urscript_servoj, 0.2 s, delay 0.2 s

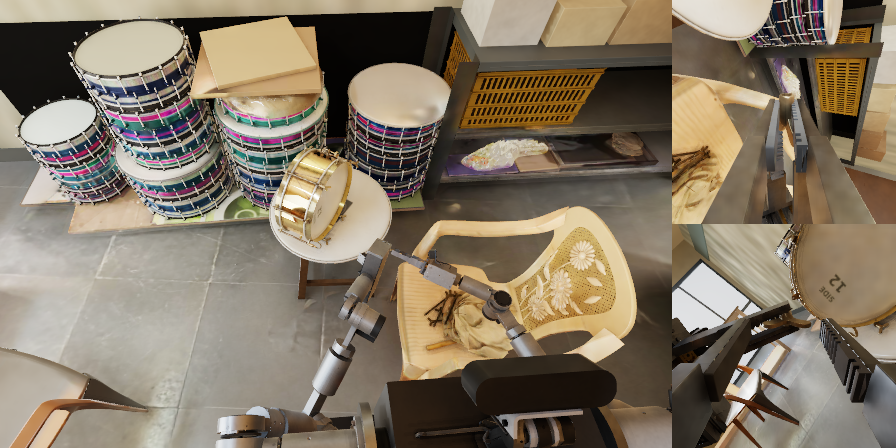R joints 121 -88 -112 -62 102 39 -39, 525 5 368, 54 84 0, 54 -35 -76, 44. L joints -93 -112 134 -110 22 63 -94, 538 36 370, 77 -46 -45, 37 -25 89, 8. Camera -46 230 1328, 58 -4 -81, -7 -100 1
servoj([2.1061, -1.5358, -1.9513, -1.0893, 1.7717, 0.6819, -0.6865]) # right
rq_move(132) # right
servoj([-1.6300, -1.9532, 2.3415, -1.9151, 0.3878, 1.1064, -1.6437]) # left
rq_move(232) # left

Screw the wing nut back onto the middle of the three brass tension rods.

servoj([2.1169, -1.5445, -1.9548, -1.0761, 1.7675, 0.6782, -0.6874]) # right
rq_move(255) # left
